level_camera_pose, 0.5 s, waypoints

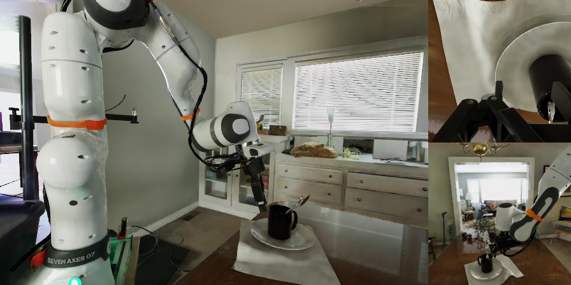R 165 263 669, 26 96 -7, 24 0 97, 60. Camera 410, 0 8 100, 100 -2 0
R541566417526596493524500597060

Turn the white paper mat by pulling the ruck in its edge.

R527584407500600500519500598060
